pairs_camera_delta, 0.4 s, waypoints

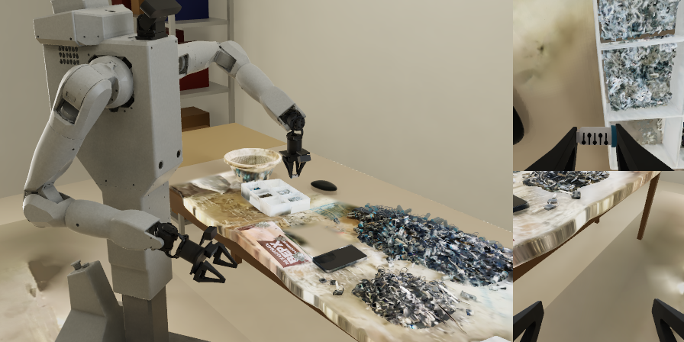R -83 287 1677, 88 44 -17, -34 34 -88, 89. L 146 12 2277, 1 95 31, -93 12 -33, 30. Base. Camera 886, 0 -94 -34

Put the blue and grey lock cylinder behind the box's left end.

R: position x=+0 y=-1 z=+0 rotation rx=+0.0 ry=+0.0 rz=-0.1 | L: position x=+12 y=-11 z=+56 rotation rx=+1.8 ry=-3.8 rz=-0.7 grip=-30 | base forward=+0 left=+0 turn_left=+0.0
